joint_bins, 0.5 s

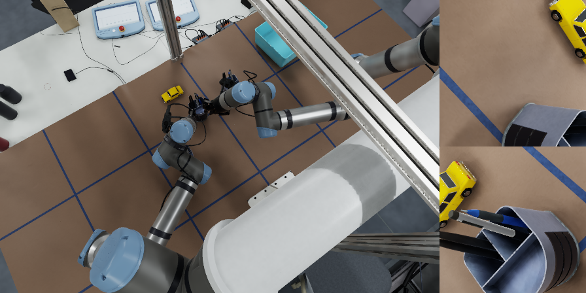R joints 31 -38 83 -67 95 119, 546 62 168, 38 32 -87, -63 -60 -50, 26. L joints -39 -118 -100 -119 -102 -117, 544 151 167, 39 -31 -86, 60 -63 50, 26. Camera 61 329 1361, 25 -17 -95, -56 -83 0

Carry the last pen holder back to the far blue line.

121 135 139 116 129 133 76 128 149 98 136 127 129 75
